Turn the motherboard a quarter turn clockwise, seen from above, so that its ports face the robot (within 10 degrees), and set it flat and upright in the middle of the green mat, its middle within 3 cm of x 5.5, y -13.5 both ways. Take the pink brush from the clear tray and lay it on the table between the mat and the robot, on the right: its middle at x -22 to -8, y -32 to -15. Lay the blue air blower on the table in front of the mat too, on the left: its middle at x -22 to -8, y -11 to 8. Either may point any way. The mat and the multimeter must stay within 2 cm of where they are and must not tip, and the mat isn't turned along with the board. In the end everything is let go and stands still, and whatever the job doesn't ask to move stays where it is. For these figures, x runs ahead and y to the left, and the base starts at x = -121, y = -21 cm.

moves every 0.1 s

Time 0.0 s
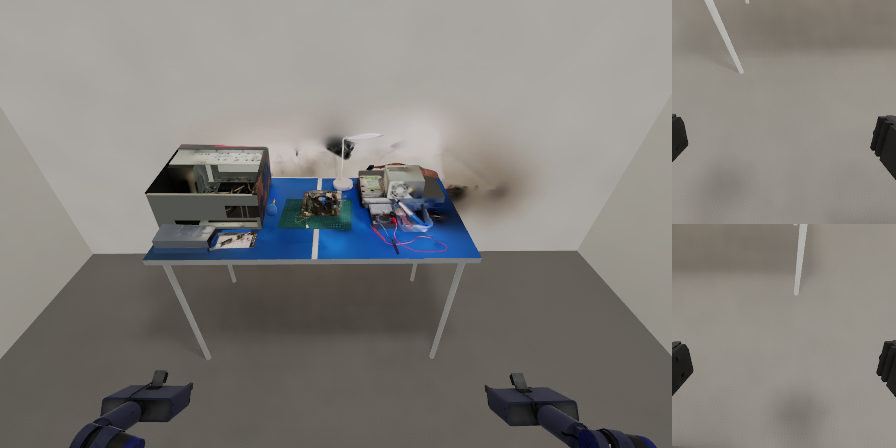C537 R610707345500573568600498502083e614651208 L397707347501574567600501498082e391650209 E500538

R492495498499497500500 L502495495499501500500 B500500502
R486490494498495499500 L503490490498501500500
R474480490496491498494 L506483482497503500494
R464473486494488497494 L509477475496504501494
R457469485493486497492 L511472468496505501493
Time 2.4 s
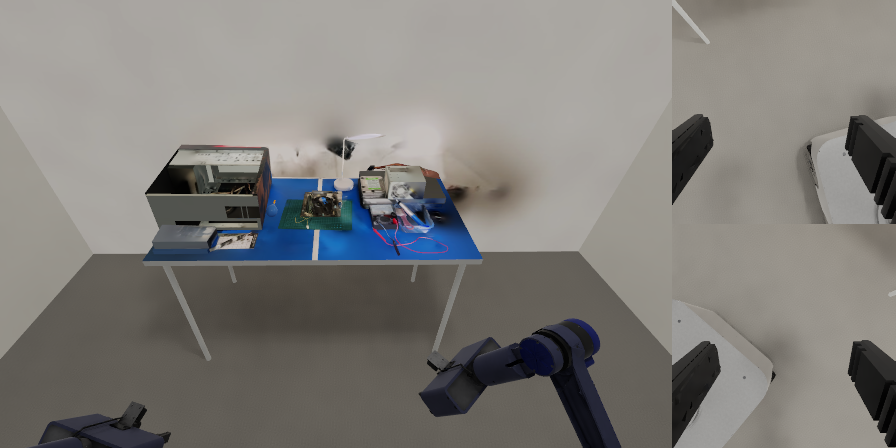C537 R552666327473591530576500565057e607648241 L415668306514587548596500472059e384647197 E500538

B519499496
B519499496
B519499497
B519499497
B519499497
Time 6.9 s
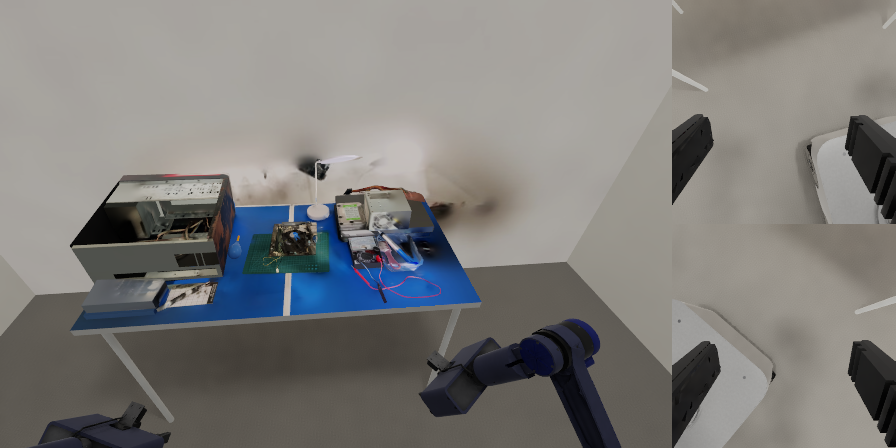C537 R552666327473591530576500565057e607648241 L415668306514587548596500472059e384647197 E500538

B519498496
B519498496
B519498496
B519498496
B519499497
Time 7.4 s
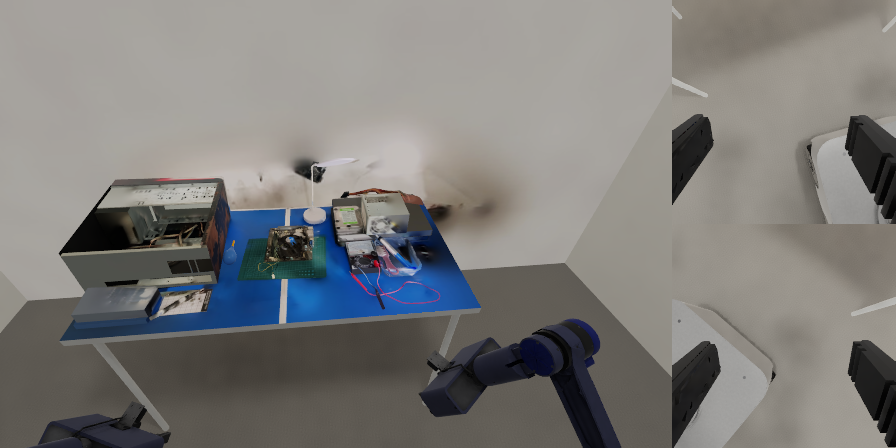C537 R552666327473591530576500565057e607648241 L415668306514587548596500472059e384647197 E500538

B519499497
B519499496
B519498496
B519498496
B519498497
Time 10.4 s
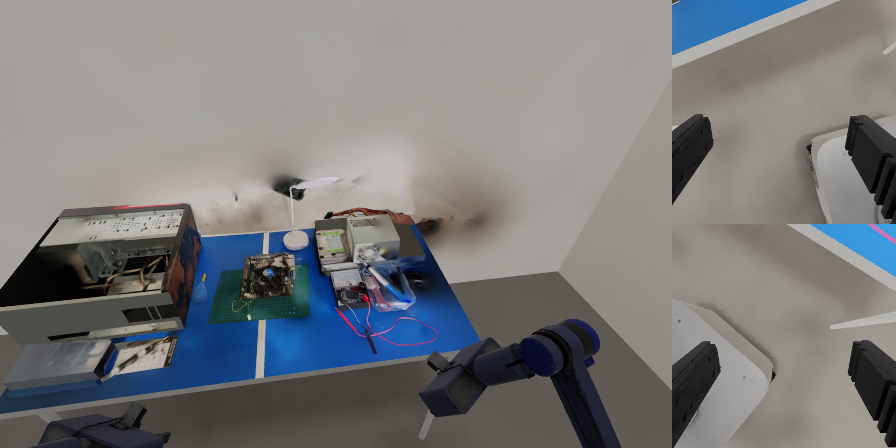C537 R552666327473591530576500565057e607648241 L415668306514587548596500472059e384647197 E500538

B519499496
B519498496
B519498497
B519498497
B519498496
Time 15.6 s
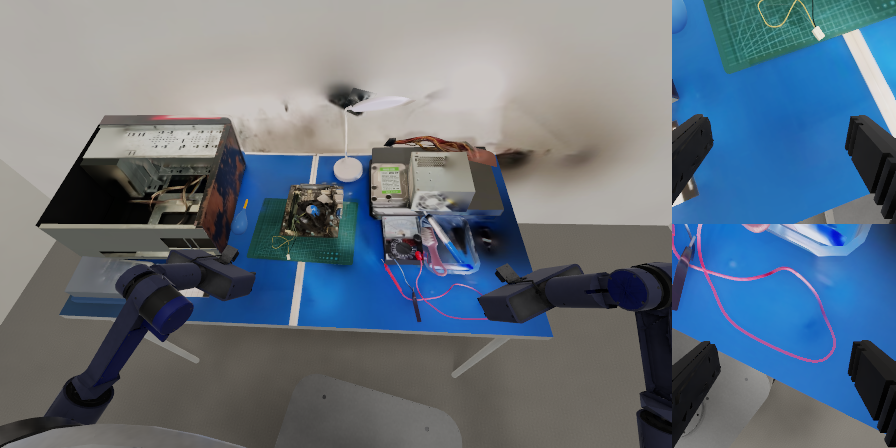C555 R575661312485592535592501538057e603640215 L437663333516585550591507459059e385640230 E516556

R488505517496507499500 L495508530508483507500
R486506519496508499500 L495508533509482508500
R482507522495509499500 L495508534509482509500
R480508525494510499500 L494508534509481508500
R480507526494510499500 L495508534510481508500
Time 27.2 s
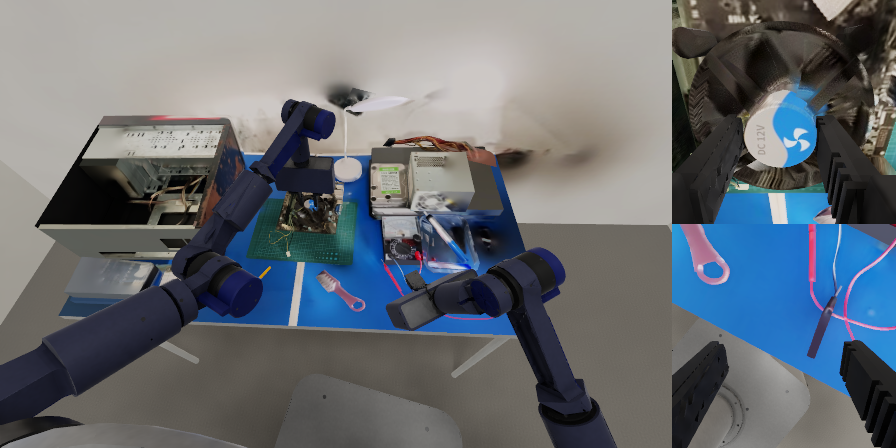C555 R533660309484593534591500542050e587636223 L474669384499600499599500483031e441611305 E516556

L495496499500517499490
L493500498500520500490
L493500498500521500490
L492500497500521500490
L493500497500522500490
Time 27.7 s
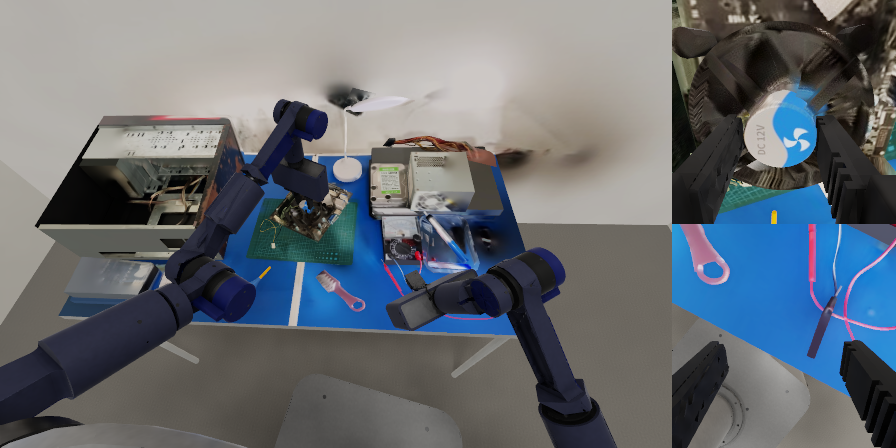C555 R533660309484593534591500542050e587636223 L471669383500600499583500445031e437613305 E516556

L493500497500522500490
L493500498500522500490
L492500498500522500490
L492500497500522500490
L493500497500522500490
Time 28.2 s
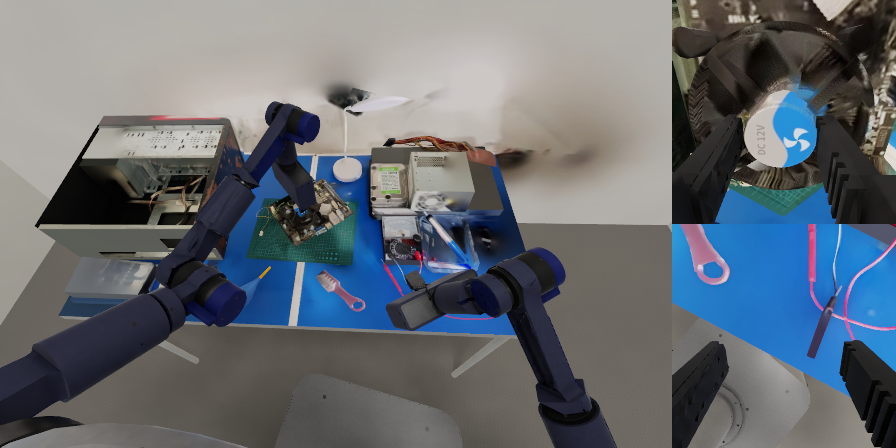C555 R533660309484593534591500542050e587636223 L467669381499600499551499414031e432616304 E516556

L493500498500522500490
L493500498501522500490
L493500497501521500490
L492501497500521500490
L493500498500521500490
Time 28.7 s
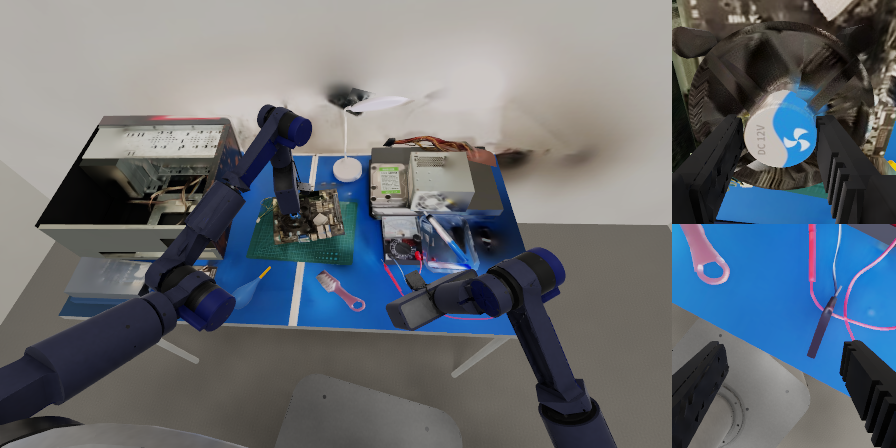C555 R533660309484593534591500542050e587636223 L463669379499600500510500401031e427618304 E516556

L495503498500517500490
L495506498500513500490
L497512499500507500490
L499517500500502500490
L500514500
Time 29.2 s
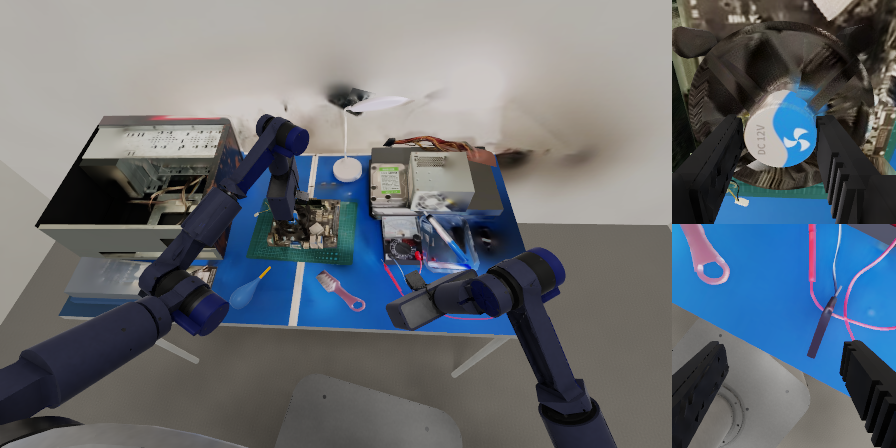C555 R533660309484593534591500542050e587636223 L462674378499600499494499400031e424620303 E516556

L500510500
L500507501
L500506500
L500503500
hold
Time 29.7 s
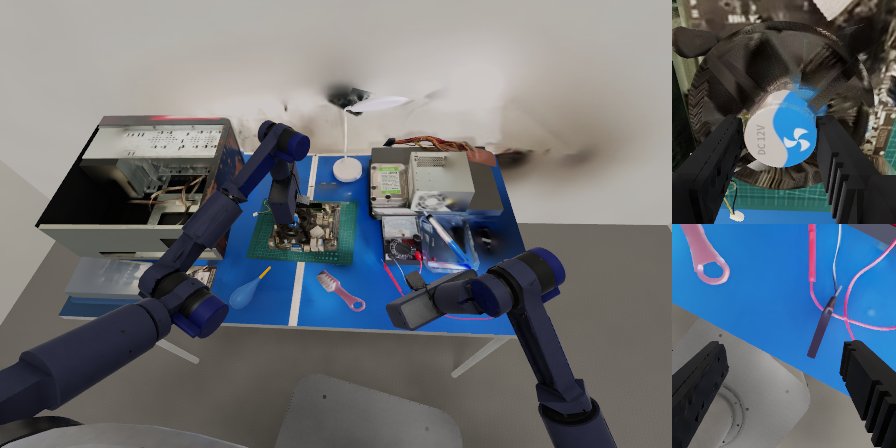C555 R533660309484593534591500542050e587636223 L462677378499600499494499400031e424620302 E516556

hold
hold
L500500501500500500515
L500500501500500500515
L500500500500500500511
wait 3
L500491500
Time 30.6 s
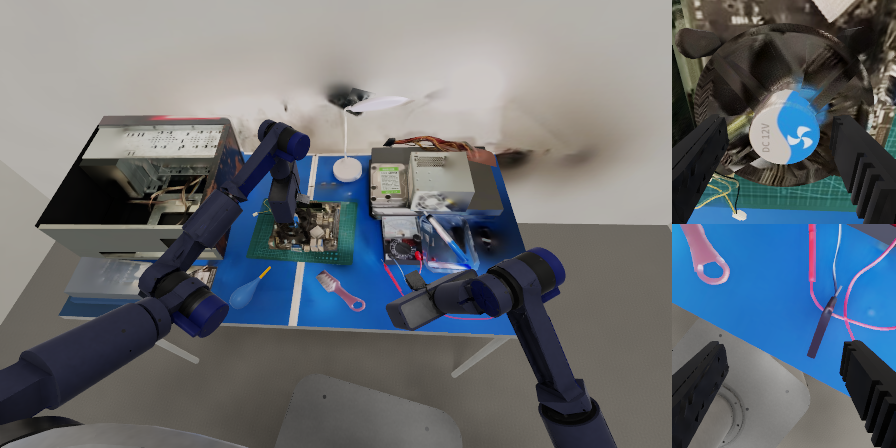C555 R533660309484593534591500542050e587636223 L462676379499600500493500400045e424620303 E516556

L500482500
L496469497500499498500
L492459494500498497500
L480460486501495492500
L469463479501492488500
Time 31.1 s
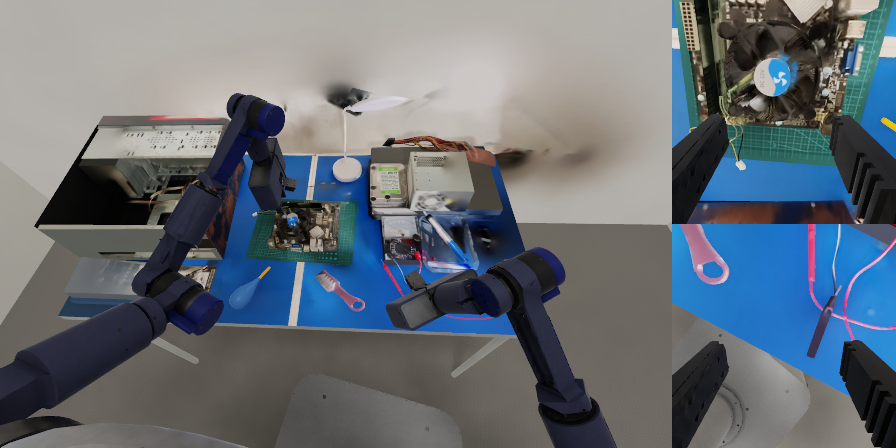C555 R533660309484593534591500542050e587636223 L456657375508600501499501400045e420622302 E516556

L465470476500491488500
L468472477500492488500
L476480483500494491500
L484487489500496494500
L492494494500498497500e488503497
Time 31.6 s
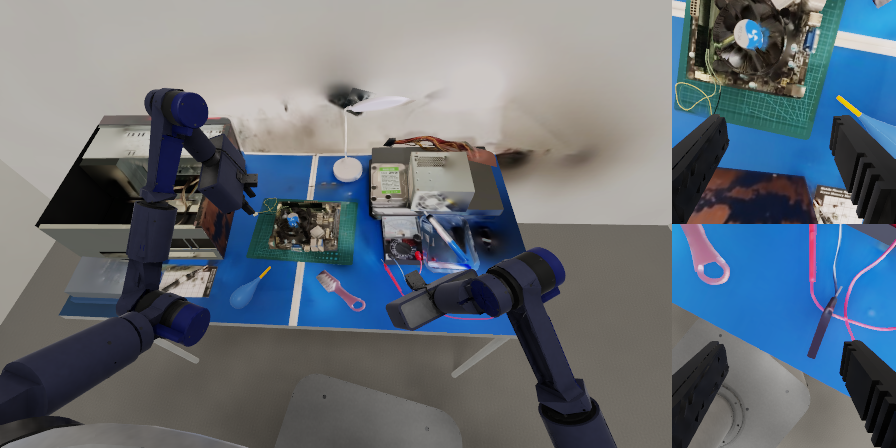C555 R533660309484593534591500542050e587636223 L443645366525597503511501401045e412628296 E516556

L498499498e491501500
hold
hold
hold
hold
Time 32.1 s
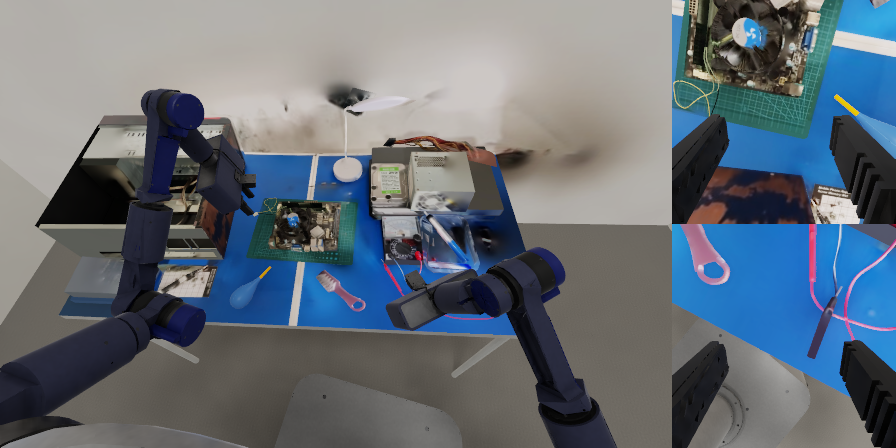C555 R533660309484593534591500542050e587636223 L443645366525597503511500401045e410628296 E516556

hold
hold
hold
hold
hold
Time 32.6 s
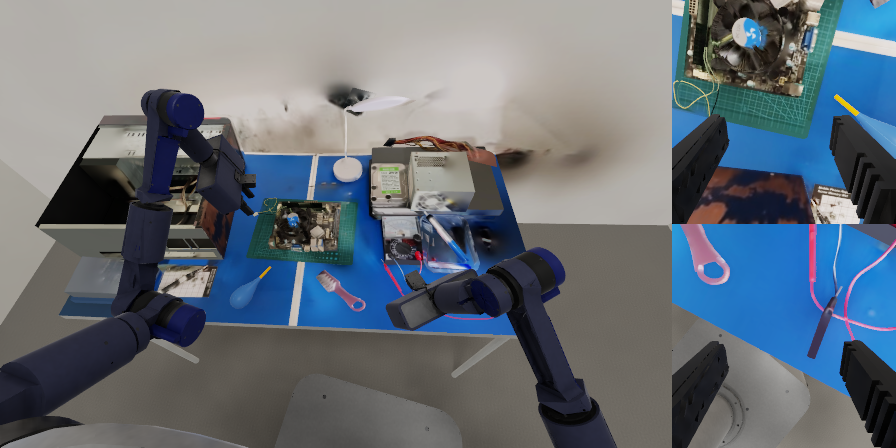C555 R533660309484593534591500542050e587636223 L443645365525597503511500401045e410628296 E516556

hold
hold
hold
hold
hold
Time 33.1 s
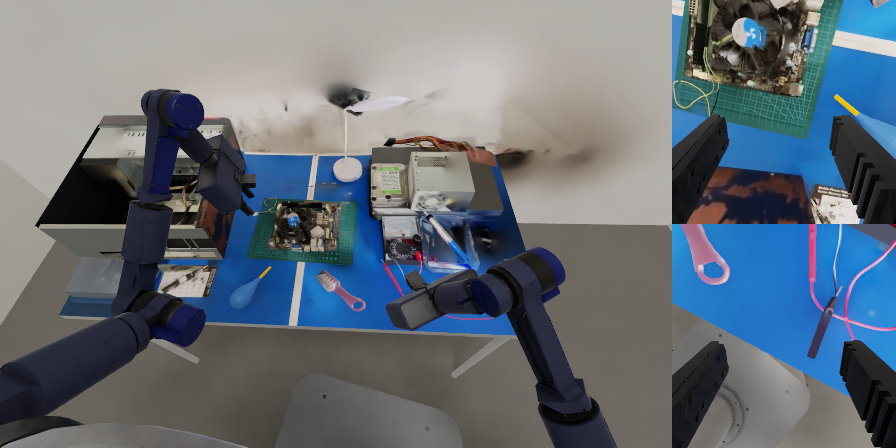C555 R533660309484593534591500542050e587636223 L443645365525597503511500401045e410628296 E516556

done
